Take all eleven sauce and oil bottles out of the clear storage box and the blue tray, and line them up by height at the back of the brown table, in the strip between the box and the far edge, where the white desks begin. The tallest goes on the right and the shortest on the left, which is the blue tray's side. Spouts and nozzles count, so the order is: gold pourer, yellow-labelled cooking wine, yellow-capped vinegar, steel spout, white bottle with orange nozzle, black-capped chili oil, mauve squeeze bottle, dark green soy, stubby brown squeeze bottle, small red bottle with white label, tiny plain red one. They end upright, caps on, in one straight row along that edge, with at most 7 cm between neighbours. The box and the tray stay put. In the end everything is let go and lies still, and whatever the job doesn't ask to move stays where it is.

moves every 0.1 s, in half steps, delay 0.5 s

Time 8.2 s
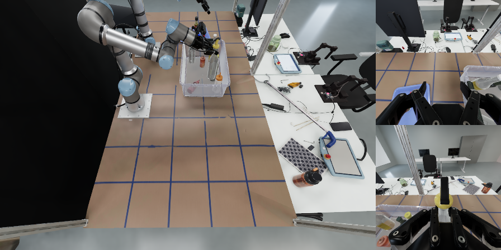C560 R552645459588547500500500400027 L550666636564577501501500400088

R736534424
R727572436
R717606443
R693646453
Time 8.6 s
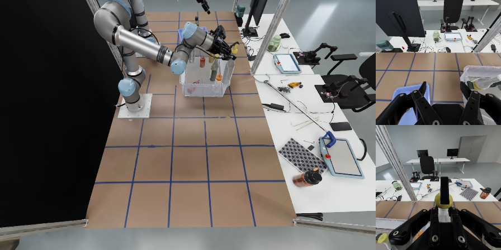C560 R573641445588547500500500400027 L550666636564577501501500400088

R671676461
R641698470
R615712479
R587700487
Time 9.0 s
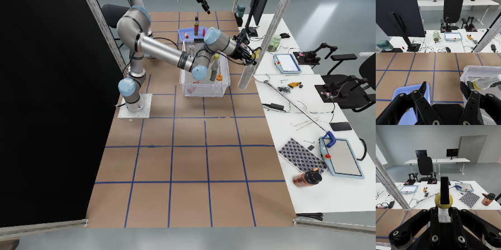C560 R604645434588547500500500400027 L550666636564577501501500400088

R565686495
R543648499
R528616502
R517576503
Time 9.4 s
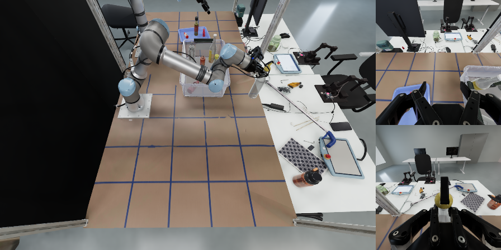C560 R622663430588547500500500400027 L550666636564577501501500400088

R510548503
R505528504
R503516505
R502510503
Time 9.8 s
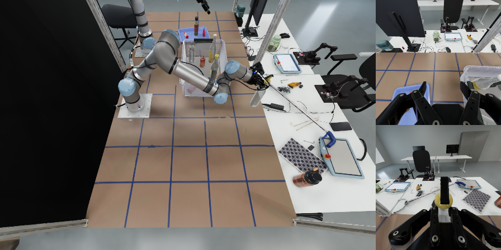C560 R631686428588547500500500400027 L550666636564577501501500400088

R502506503
R501504502
hold
hold
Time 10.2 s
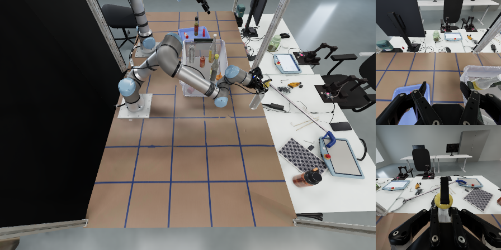C560 R632691428588547500500500400027 L550666636564577501501500400088

hold
hold
R500504500
R500510500
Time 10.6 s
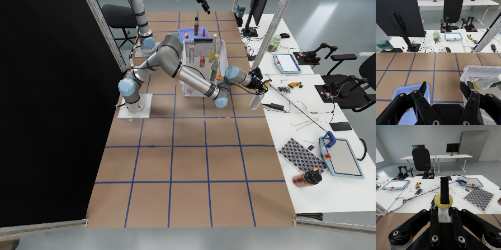C560 R633692429588547500500500400027 L550666636564577501501500400088

R500516500
R500522500
R498524501
R498522501
R498518501
R498512501
R497508500
R499506498
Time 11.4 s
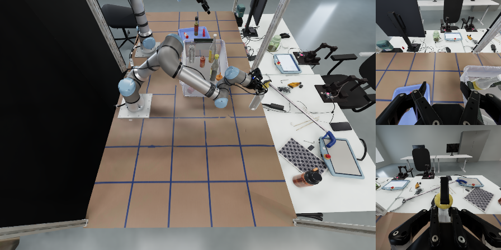C560 R633694429588547500500500400027 L550666636564577501501500400088

R499504498
hold
hold
hold
